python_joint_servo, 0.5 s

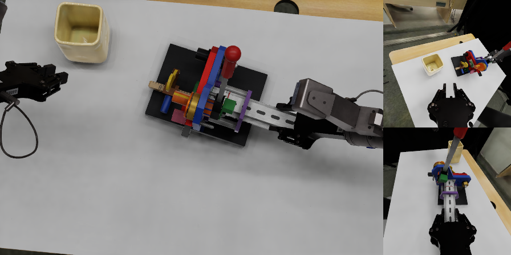R joints 69 59 -113 -92 47 -2 26, 385 -135 98, 16 69 -70, 98 -22 1, 34. L joints 5 71 18 -111 -75 36 -9, 402 240 172, 46 -55 -70, -46 -82 34, 22. Camera 149 -7 1087, 20 2 -98, 10 -99 0
right.servo_j([1.201, 1.030, -1.964, -1.602, 0.824, -0.039, 0.449])
right.gripper.move(0.034)
left.servo_j([0.090, 1.233, 0.317, -1.945, -1.308, 0.635, -0.156])
left.gripper.move(0.022)

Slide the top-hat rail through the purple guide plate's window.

right.servo_j([1.202, 1.037, -1.966, -1.600, 0.822, -0.045, 0.452])
right.gripper.move(0.000)
left.gripper.move(0.023)
